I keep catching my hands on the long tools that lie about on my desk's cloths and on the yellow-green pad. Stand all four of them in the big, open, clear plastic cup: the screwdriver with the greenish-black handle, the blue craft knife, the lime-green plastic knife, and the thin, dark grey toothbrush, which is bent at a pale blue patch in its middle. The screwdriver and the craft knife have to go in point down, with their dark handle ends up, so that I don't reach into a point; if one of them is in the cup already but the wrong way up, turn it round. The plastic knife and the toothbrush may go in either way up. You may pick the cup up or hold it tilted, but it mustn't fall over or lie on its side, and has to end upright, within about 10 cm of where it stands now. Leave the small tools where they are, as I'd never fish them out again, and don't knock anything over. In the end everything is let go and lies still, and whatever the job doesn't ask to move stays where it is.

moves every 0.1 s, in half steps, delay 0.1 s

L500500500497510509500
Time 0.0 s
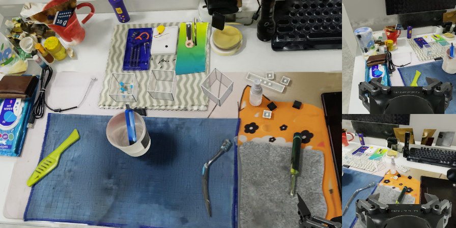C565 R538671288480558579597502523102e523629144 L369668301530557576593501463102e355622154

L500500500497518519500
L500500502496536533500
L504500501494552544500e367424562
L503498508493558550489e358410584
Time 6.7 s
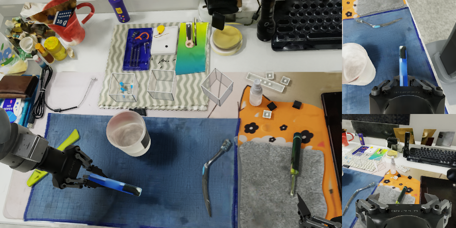C565 R538671288480558579597502523102e523629144 L428702297548587486469501405019e324586275

L492540501498492498490
L494526503
L502510502e513490516
L500504502e511488514
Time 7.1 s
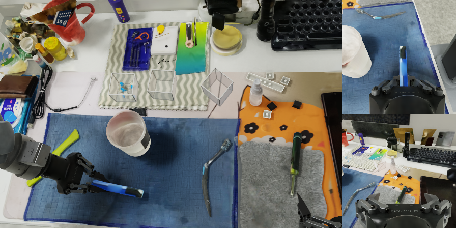C565 R538671288480558579597502523102e523629144 L427710297550585486474499403019e326587278

L499498504
L501498504
L501498504
L501498504
hold
L500498502500500500524
L500500502500500500524
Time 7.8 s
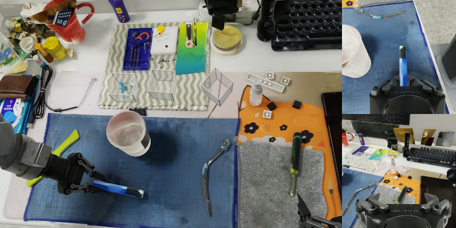C565 R538671288480558579597502523102e523629144 L427710297550585486474500403020e327585279

L500500500500500500520
L500500500498500500507
hold
hold
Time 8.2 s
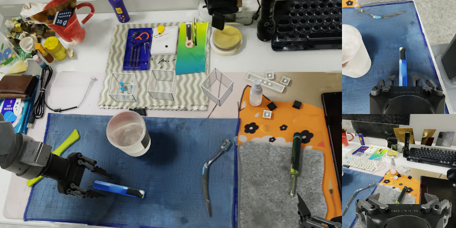C565 R538671288480558579597502523102e523629144 L427710297550585486474499403041e327585279

hold
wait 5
L500482500
L500464498500498502500
L519438493504494513500
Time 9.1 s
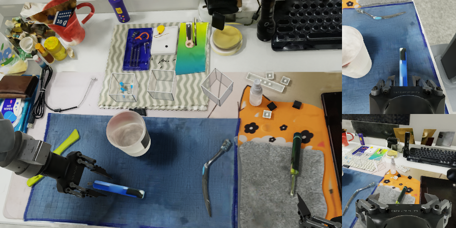C565 R538671288480558579597502523102e523629144 L427708298550586486475499403041e328583280

L537420481504494524500e528436530
L561420475507502527500e566428563
L555442476510508533500
L541478481509510529500
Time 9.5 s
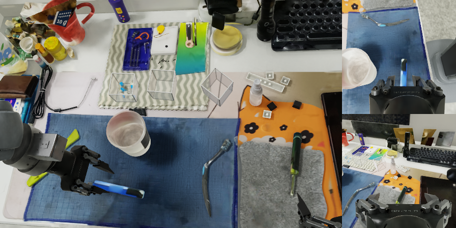C565 R538671288480558579597502523102e523629144 L434694296533594491479498402041e335573286

L532502494508510523500e598462562
L512526498502504514500e581468545
L501534508503502508500
L493526505
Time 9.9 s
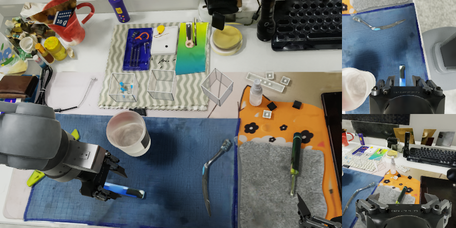C565 R538671288480558579597502523102e523629144 L440695294520598494474499404041e351568297

L498510498e511496504
L496502501e507492503
hold
hold
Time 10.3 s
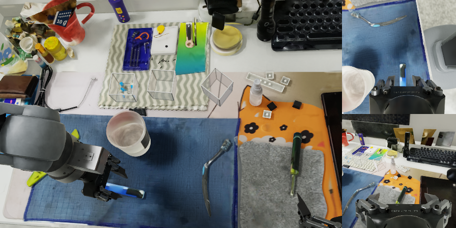C565 R538671288480558579597502523102e523629144 L440697294519598494474499403041e354568299

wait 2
L504524499
L510546498
L511558494e551516525
L512558498e559506526
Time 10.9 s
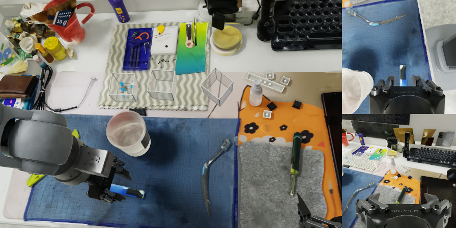C565 R538671288480558579597502523102e523629144 L441703294519598494474499403041e357571300

L506542501
L502530502
L502514500500500500460e536482510
L500506500500500500460e544466508
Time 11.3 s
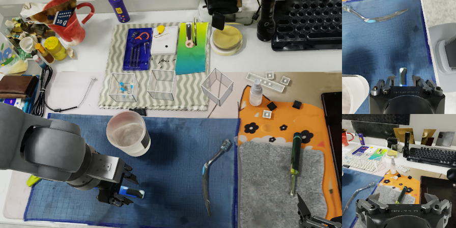C565 R538671288480558579597502523102e523629144 L443711293519598494474499403036e364572304

L497500507500502502471
L496500503500500500483
L500500502500500500483
L500500500500500500483
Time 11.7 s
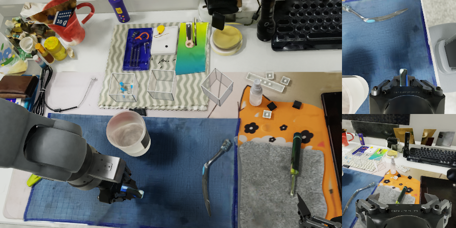C565 R538671288480558579597502523102e523629144 L443711294519598494474499404019e369568305

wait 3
L500484502
L500468502
L508432509499496492490e491432483
L513406516496494487490e477412472
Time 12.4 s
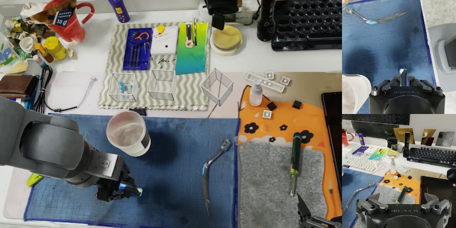C565 R538671288480558579597502523102e523629144 L443706294520598493474498403019e367564303

L519380537494492479490
L528366546490488469490
L535364563489484461490
L539368570486484456490
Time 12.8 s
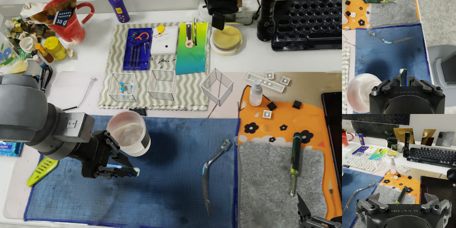C565 R538671288480558579597502523102e523629144 L448682301538592489480496402019e356550294

L537382583484486446490
L536392591485488440490
L523430583489488439490
L519454572495490438490e452596490
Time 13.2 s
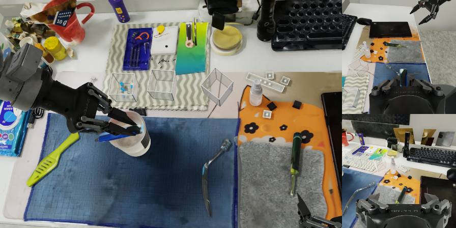C565 R538671288480558579597502523102e523629144 L456658315572568483485491401019e340555286

L506486548498492443490e465600496
L502498536501494449490
L499508518500496465490
L497512515500496480490
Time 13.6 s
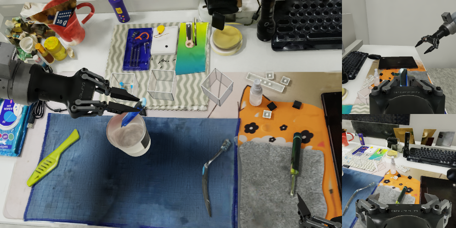C565 R538671288480558579597502523102e523629144 L458654323593535486486496401019e334572286

L499502508502498489490
L497502505
hold
hold
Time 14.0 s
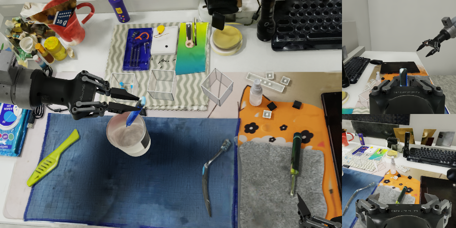C565 R538671288480558579597502523102e523629144 L457655324595528487487497401019e334577286

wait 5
L498516500
L494534499
L487564498
L484582499
L480590500
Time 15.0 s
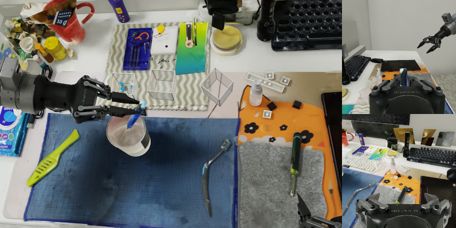C565 R538671288480558579597502523102e523629144 L456663325595528487487498401018e336581288

L478586500
L482574499
L484562499
L490540500
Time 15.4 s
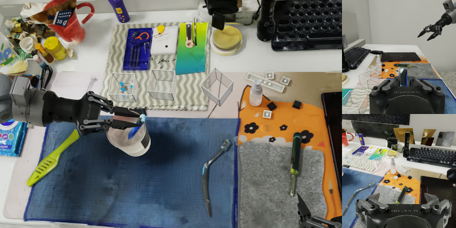C565 R538671288480558579597502523102e523629144 L452678325595528487488498401018e339589290

L494528499
L500514498500500500522e514502510
L502508498500500500522e512496510
L502502500500500500518
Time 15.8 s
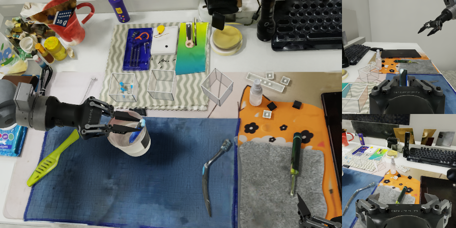C565 R538671288480558579597502523102e523629144 L451683325595528487488498401027e341591291

L500500500498500500506
hold
hold
hold
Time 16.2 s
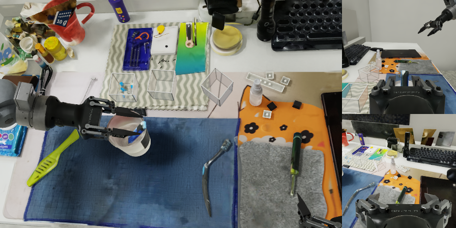C565 R538671288480558579597502523102e523629144 L451683325595528487488497401038e341590291

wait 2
L484486503496498503500
L470470505495496505500
L454462514483486517500
L448466513469480530500
L453474510465476535500
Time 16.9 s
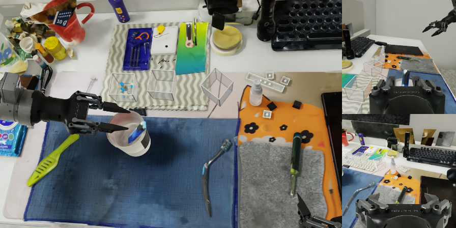C565 R538671288480558579597502523102e523629144 L443679327592537491496486401039e336583288

L460486505464476537500
L460500501465476541505e496432487
L458506505467476544505
L454516502468476548506
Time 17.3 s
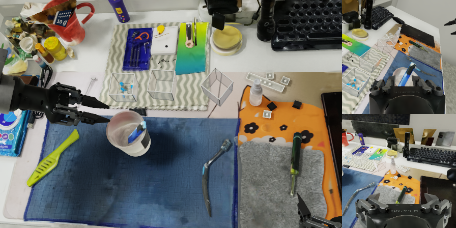C565 R538671288480558579597502523102e523629144 L433677330579561495522463410041e333569284

L451520500468478550500
L439534499471478556500
L429544502474476561500
L418558498483478564500
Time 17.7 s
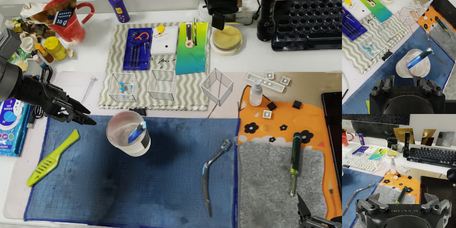C565 R538671288480558579597502523102e523629144 L422684331551586490554460426045e341558288

L412568497491484565500e600462551
L419576488504490556500e599470545
L423578491515496548500
L452562480511500528500
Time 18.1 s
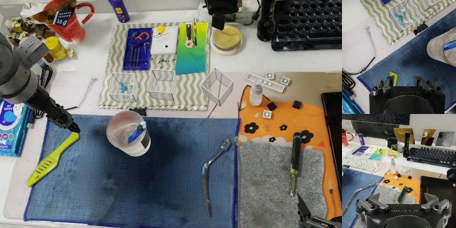C565 R538671288480558579597502523102e523629144 L405698332511599493575487435045e357552296

L483542483509504515500e554496519
L495518493505502505500e543488511
L497504494
hold
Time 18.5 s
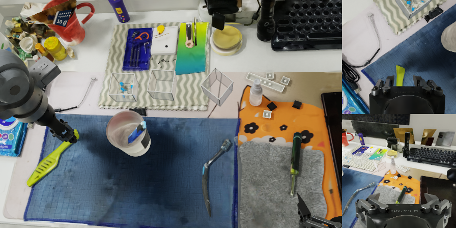C565 R538671288480558579597502523102e523629144 L401705329500600498575498433045e366552299

hold
hold
L502506498
L500510498
L500514498e534496508
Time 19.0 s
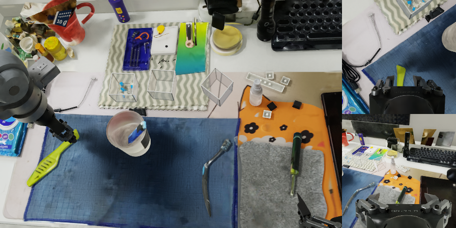C565 R538671288480558579597502523102e523629144 L401705329501600498575498433045e366551299

L498514500e543492511
L496512501
L494512503
L498514500
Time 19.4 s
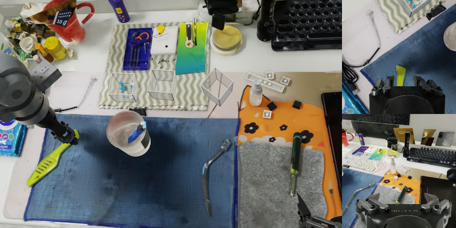C565 R538671288480558579597502523102e523629144 L400708329501600498575498434045e371551301

L500514500e521504506
L500514498500498500500e526502508
L498512498
L496512499
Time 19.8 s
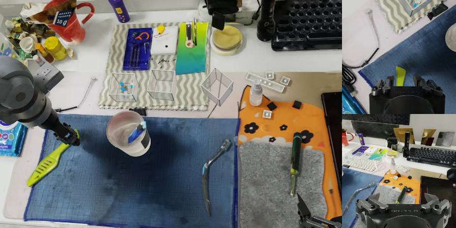C565 R538671288480558579597502523102e523629144 L401710329501600498575498434045e374552302

L500510500
L500510500
L500510500
L502510500
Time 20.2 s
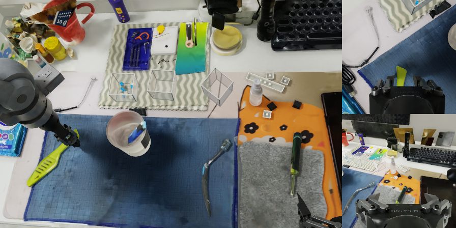C565 R538671288480558579597502523102e523629144 L400712329501600498576498435045e374554302

L500500500
hold
L500500500
hold
L500500500500500500460
L500500500500500500460
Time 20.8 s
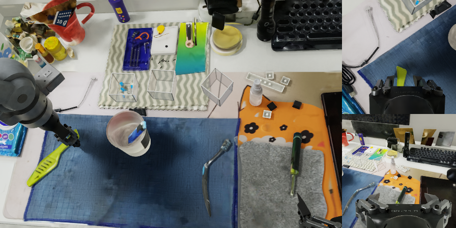C565 R538671288480558579597502523102e523629144 L400712329501600498576498435040e374554303

L498500500500500500466
L500500498500500500475
L500500498500500500475
L500500498500500500475
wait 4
L500484500
L500470500502500498490
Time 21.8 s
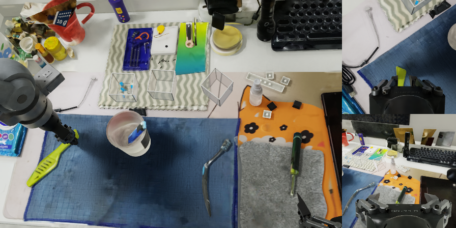C565 R538671288480558579597502523102e523629144 L400711329501600498575498434027e374552302

L504438497509500492490
L504416489514500487490
L512392478520500476490
L517380469525498467490
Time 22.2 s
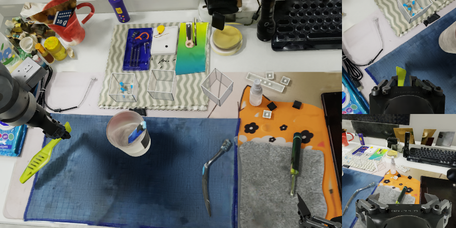C565 R538671288480558579597502523102e523629144 L401697329509599507575498434027e365542294

L524376461525498459490
L532378462527500455490e351472356
L541382466524498449490e352506350
L552386471522496443490
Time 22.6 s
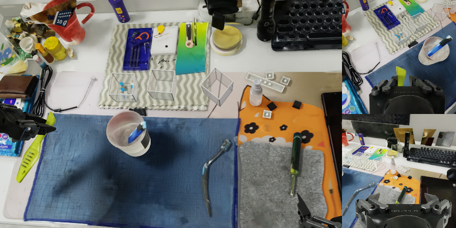C565 R538671288480558579597502523102e523629144 L405672324537589526574489434027e339532269

L558394482524494441490
L564402485524494439490
L566422492531496444490
L565438499535496447490e433624455
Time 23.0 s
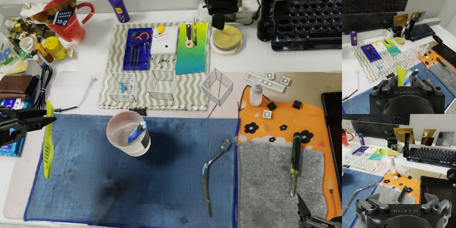C565 R538671288480558579597502523102e523629144 L417651321568559543567471432027e318543245

L555464500533500456490e441648464
L541480505534502463490
L525490514534502472490
L517496515530500476490
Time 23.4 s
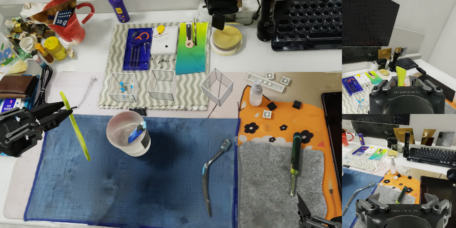C565 R538671288480558579597502523102e523629144 L428643320583523551556471423027e308575235

L508498521533500478490
L513502514537506479490
L502512512528504485490
L496514511519502491490
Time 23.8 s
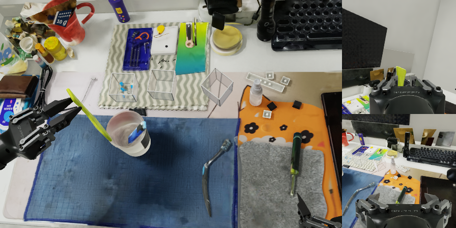C565 R538671288480558579597502523102e523629144 L432642321586497551549483415027e311612218

L494508509509500496490
L495506507
L496502503
hold
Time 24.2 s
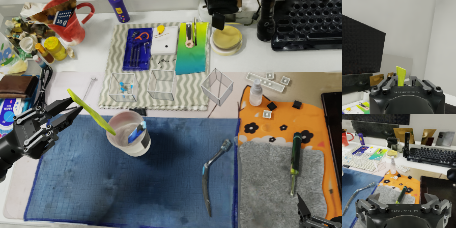C565 R538671288480558579597502523102e523629144 L431644322586491550549486414027e314619217

hold
L498518502
L498534502
L500562502
L502580502
L502590502
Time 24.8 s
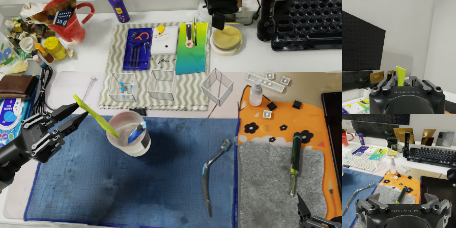C565 R538671288480558579597502523102e523629144 L432652322586491550548487413027e317625216

L500588502e542560486
L498574502e540552485
L497562505
L497542505
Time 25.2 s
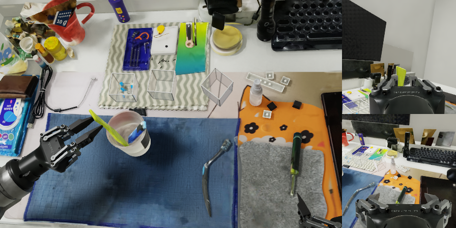C565 R538671288480558579597502523102e523629144 L433667321586491550548486414027e324635214

L498528502
L498512500500500500522
L500506500500500500522e511512492
L500502500500500500519e509510492
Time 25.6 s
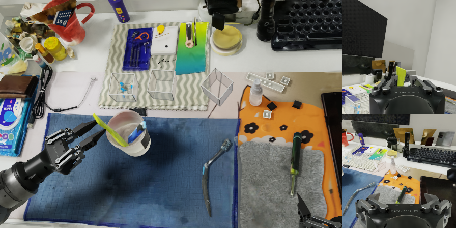C565 R538671288480558579597502523102e523629144 L433672322586491550549486414035e326638214

L498504500500500500506
L498504500
hold
hold
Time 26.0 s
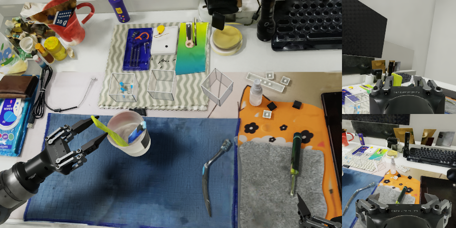C565 R538671288480558579597502523102e523629144 L433672322586491550549486414047e327638213

hold
R500500500499490492500 L484488491
R500500500497480484500 L471476483
R500504500493460471500 L433462465
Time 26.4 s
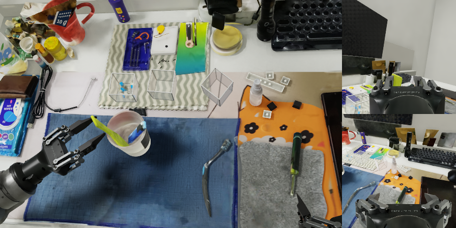C565 R538671288479559578596498528102e527627145 L430671321586491550549486414047e325636212

R500506500489444459500e644434531 L404450452498500500500
R503508504490436455489e655424552 L392472454496502501500e457418455
R499510504490432457489 L398492461496504501500e482450454
R502514510491432459481 L420512482494500501500
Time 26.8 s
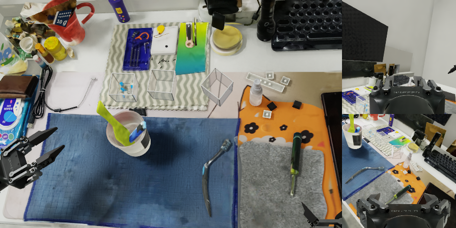C565 R537672289468571563574477563097e552616153 L412663312587491549547485413047e316621206

R503514516491430461487 L450518495
R501516518491428463481 L481508497e509510482
R502518524493428463487 L492504499e514516477
R501520528496430464481
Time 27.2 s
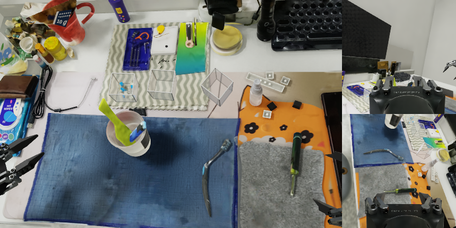C565 R536675292463584540524467591075e575602173 L403665311587493549548483414047e316619202

R499522531496430464487
R500526535496430466482
R501526538496430468487 Le512514486
R504530544496432468486 Le513516483
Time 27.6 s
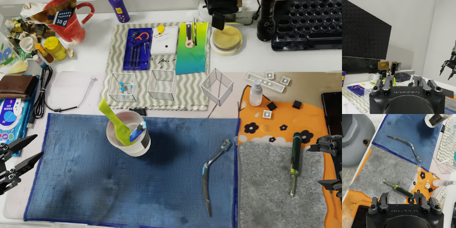C565 R534679299469593521468469590054e587585202 L403665311587493549548483414047e317620201

R502534546496432468491
R500542549494430468495
R501546553494430468500
R501550553495434470500
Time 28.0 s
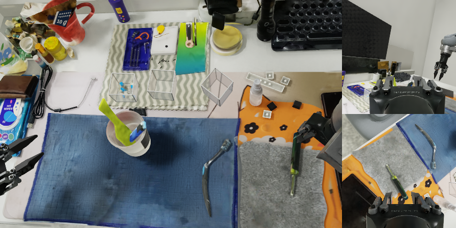C565 R534686309484598507423483562043e585568235 L403665311587493549548483414047e318622199

R499554553493438473500 Le514514485
R500546533493454481500 Le514516485
R501534516494470487500
R503518504497488494500
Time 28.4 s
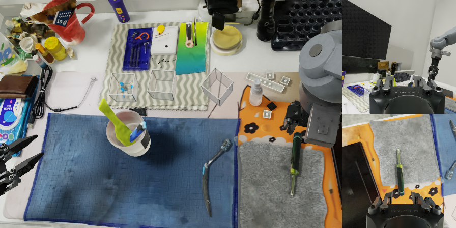C565 R534695317500600499404500527043e576564258 L403665311587493549548483414047e320623198

R498506502
hold
hold
hold
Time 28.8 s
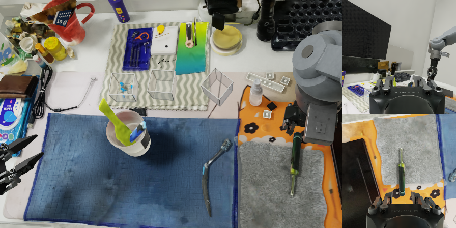C565 R534697317501600499403501524043e574565261 L403665311587493549548483414047e320624198

hold
hold
R501524506500498500500
R500546512500496500500
R501558508
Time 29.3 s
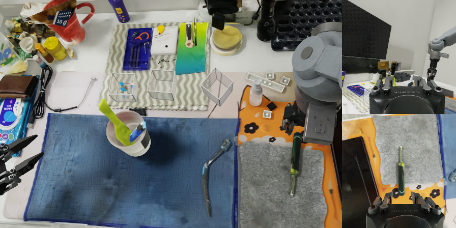C565 R533700318501600499403501523043e573566262 L403665311587493549548483414047e320624198

R502558510500498498500
R503544506
R502528502
R502512502500500500460
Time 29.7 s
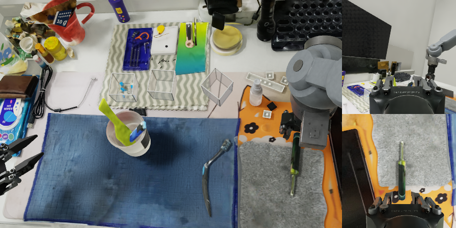C565 R534709319501600498402502522043e571571268 L403665311587493549548483414047e320624198

R500504502500500500460e492490510
R500500502500500500469e491488508
R500498502502500500485
R503498504502500500484
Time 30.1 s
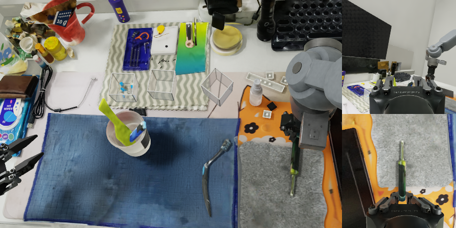C565 R533711319501600498402501522017e569571269 L403665311587493549548483414047e320624198

R500498502500500500484
hold
hold
hold
